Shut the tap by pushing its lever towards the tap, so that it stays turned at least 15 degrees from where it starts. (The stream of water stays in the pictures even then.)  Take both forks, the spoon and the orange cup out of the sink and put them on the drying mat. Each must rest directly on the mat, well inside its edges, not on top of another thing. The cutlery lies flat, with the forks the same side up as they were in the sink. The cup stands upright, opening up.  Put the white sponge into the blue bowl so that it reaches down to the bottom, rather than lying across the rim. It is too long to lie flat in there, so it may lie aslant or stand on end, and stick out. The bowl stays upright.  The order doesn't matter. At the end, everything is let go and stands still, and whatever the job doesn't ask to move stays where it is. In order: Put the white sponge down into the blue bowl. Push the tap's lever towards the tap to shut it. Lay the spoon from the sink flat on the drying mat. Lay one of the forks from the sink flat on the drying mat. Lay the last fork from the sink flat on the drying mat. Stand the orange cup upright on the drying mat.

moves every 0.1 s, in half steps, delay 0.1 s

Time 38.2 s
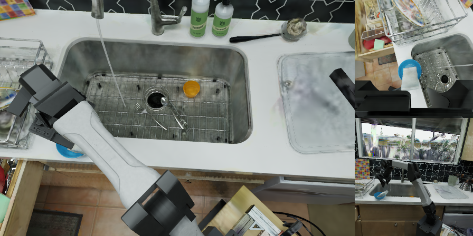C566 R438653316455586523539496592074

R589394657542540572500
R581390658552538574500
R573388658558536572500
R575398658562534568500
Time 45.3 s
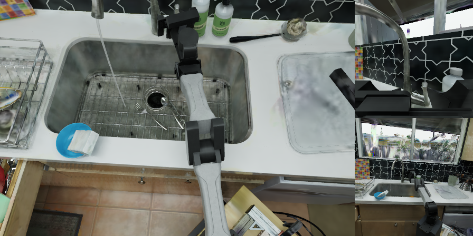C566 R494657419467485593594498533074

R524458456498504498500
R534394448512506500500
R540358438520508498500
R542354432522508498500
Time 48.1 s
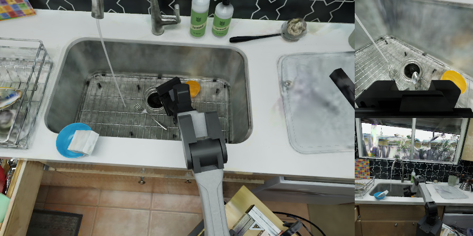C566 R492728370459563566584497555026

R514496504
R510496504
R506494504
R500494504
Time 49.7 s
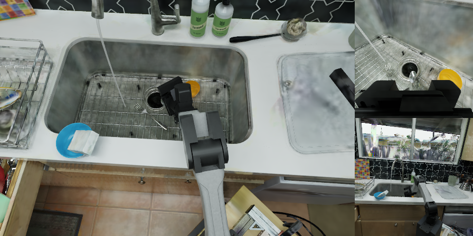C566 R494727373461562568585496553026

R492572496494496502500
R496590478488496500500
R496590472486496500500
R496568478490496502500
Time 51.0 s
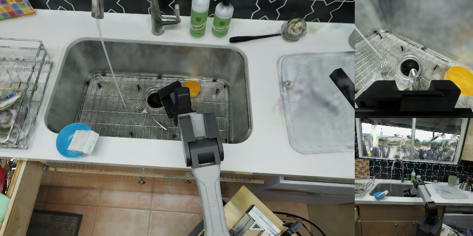C566 R493739372459565564584499554026

R500496502
R500496502
R500496502
R500496502
hold
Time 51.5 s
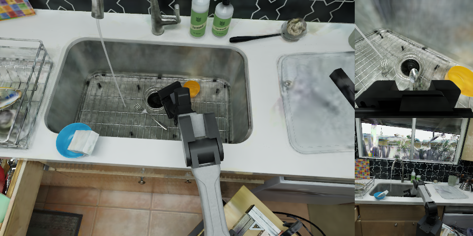C566 R493739372459565564584499555026

hold
hold
hold
hold
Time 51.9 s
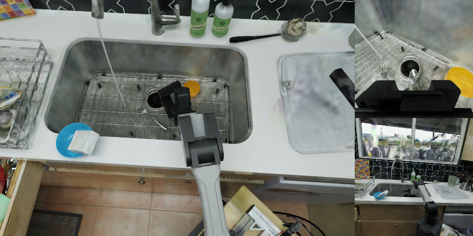C566 R493739372459564565584499555026

R502502498498500498474
R500498500500500498474
R500498500500500498487
R502498502500502498489
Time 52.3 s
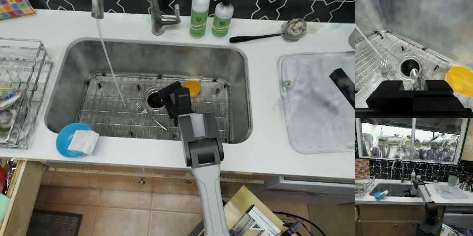C566 R493739372459564565584499555012

R502498500500502500489
R502498500500502500489
R500474512504502500490
R498450524508502500490
R496404528514500502490
R496358534518500504490
R500312528520502506490
R502284528524504506490
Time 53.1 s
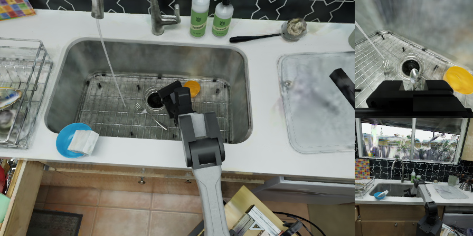C566 R493731372459563566584498555012

R526278532526518510490
R550294536526534514490
R578324546526552516490
R598344555528564520490
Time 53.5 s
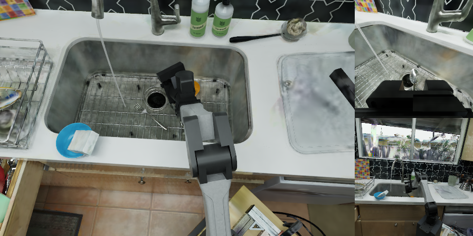C566 R496700376463551577588494546012

R608350563532572518490
R608344563538576518490
R608334561542578516490
R608322561546580514490
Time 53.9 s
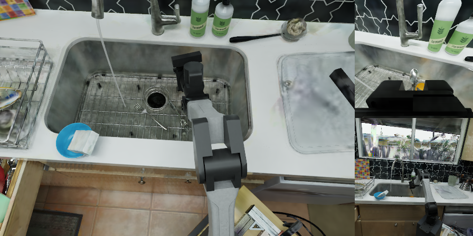C566 R511688383490542590599494514012

R612320559550580510490
R618314555552582506490
R618326541550582504490
R618344527546582504490
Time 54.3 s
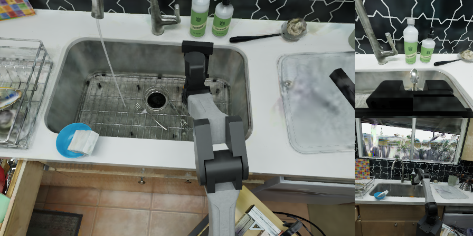C566 R525672391523527593597493478012

R608378511540574504490
R596412499532566502490
R578448490524554504490
R562472490516542504490
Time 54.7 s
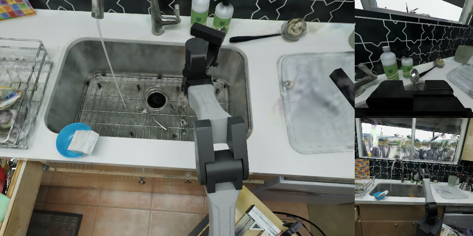C566 R538658391552514585586496448012

R542486496514528504490
R528492502510518504490
R518490506510512504490
R514486508512508504490
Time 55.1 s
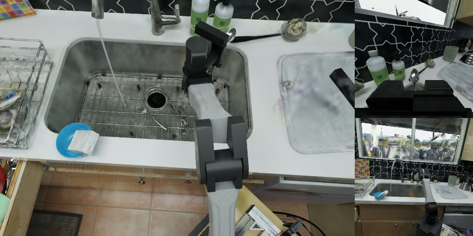C566 R542658390560513579580496440012

R512484510512506504490
R510484512512504506490
R508488510510504504490
R506492506506502504490
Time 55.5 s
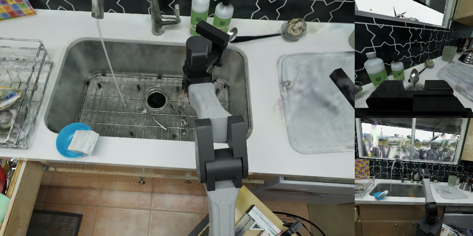C566 R543656391561511578579499439012

R504496502
hold
hold
hold
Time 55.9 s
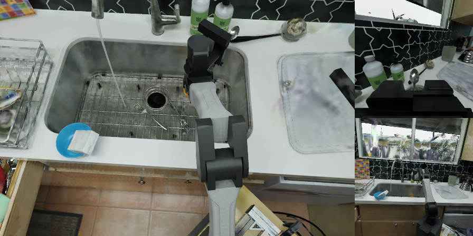C566 R543656391562510578578501438012

R526502500500502500490
R554502500
R604502497500506500490
R642502493500506500490
R662506487498506502490
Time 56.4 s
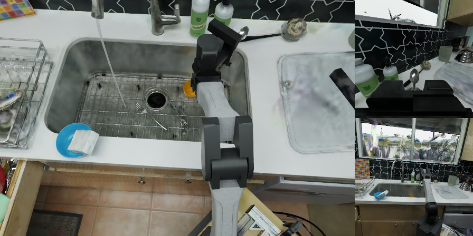C566 R558655390566510574574502433012

R664510481498504502490
R654518475494500502490
R642526473492498504490
R636534465492496504490
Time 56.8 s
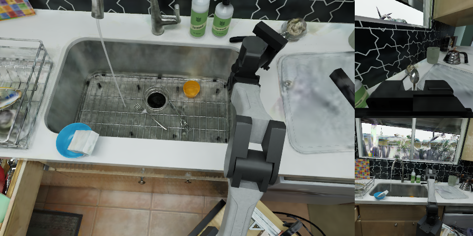C566 R589656384573510567567503426012

R634540459490496506490
R634542447490496506490
R634542441488498508490
R630540431488498508490
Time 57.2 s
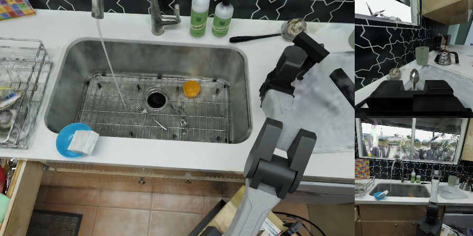C566 R616659373577513563563503422012

R624542425488498510490
R618542419490496510490
R612542415490496512490
R586550424486494514490
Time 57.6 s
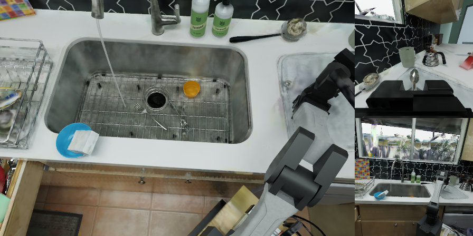C566 R641661358581514558557505418012

R560558436484492516490
R508578462476490524490
R472596480468486530490
R448602492464486534490
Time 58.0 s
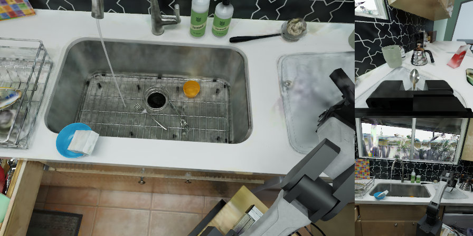C566 R652666346581522554554504416012

R442604492464486536490
R446594488466488532490
R448584490470490530490
R454564496476490522490
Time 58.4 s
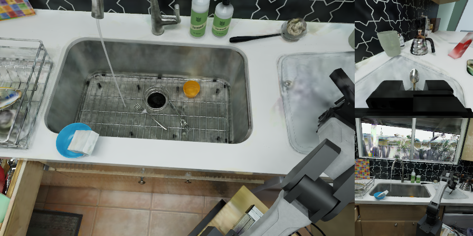C566 R649676343577537552555500417012

R460552500482490518490
R462544504486490514490
R464538506488490512490
R466538506488490512490
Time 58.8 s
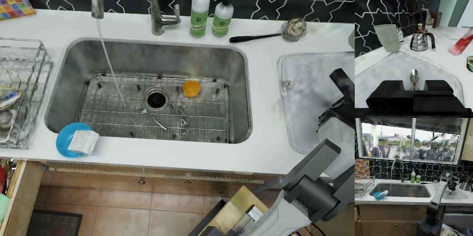C566 R648677343576541550555499417012

R466538506488490512490
R470534506490492510490
R478528502492494508490
R488518498494496506490
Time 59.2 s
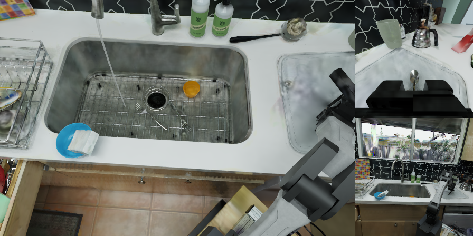C566 R644681344573545552559499419012

R496510494
R502504494
R504500496
R506498496
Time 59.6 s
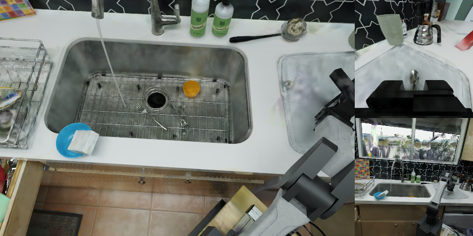C566 R643682344571548552560499420012

R506498496
R504498498
R504498498
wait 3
R500498502500500498516
R500498502502500498516
R502498500502500498516
hold
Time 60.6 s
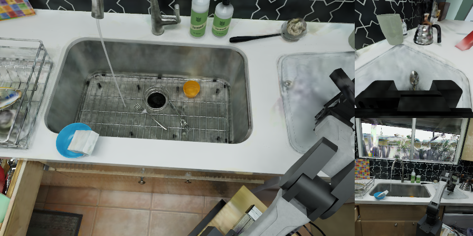C566 R643682344571548552560499420029

hold
hold
hold
R500496502
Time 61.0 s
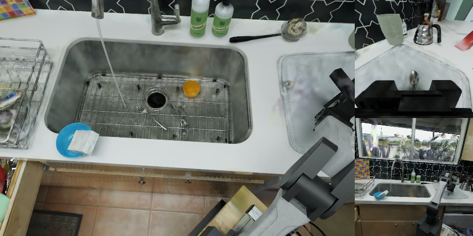C566 R643683344571548552560499420028

R520444524520500482500
R538394544540500464500
R516400556538496468500
R486426560528492476500
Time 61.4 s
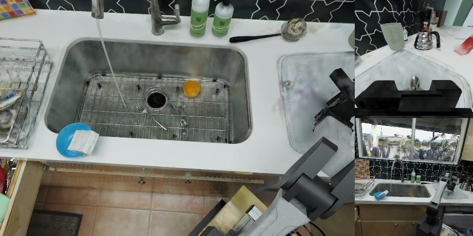C566 R647674348575534557560502420028

R438462574514486488500
R399480593506478496500
R369488609502472498500
R357488611502470500500
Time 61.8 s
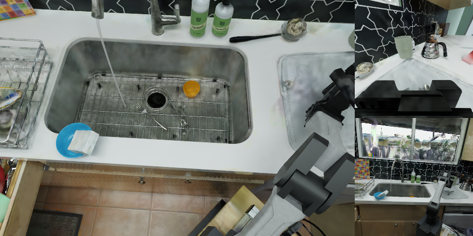C566 R635671360570527566568503426028

R357488599502472500500
R361488589502474500500
R360488581502474500500
R356488577502474500500
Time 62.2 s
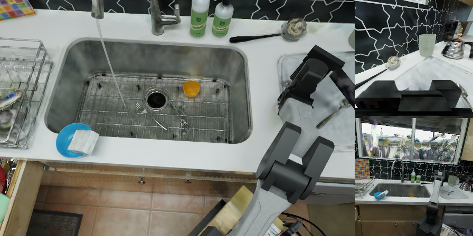C566 R611671376558527577579503439028

R350488571502472500500
R346488567502472500500
R344488559502472500500
R342488553502474500500
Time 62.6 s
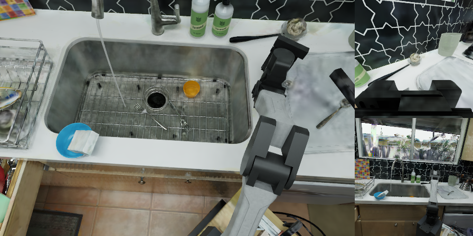C566 R585671388545527585588503452028

R344504537498470500500
R346520523494466502500
R362560493482460502508
R374586471474456502508
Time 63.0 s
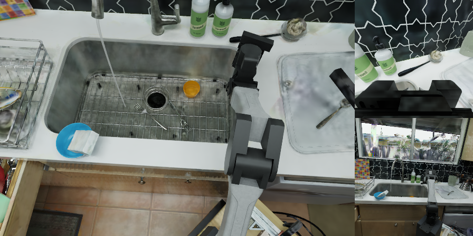C566 R559676392529531591595502469030

R386602455468452500506
R388604451466450498500
R388604451466446494500
R380618447464444494500
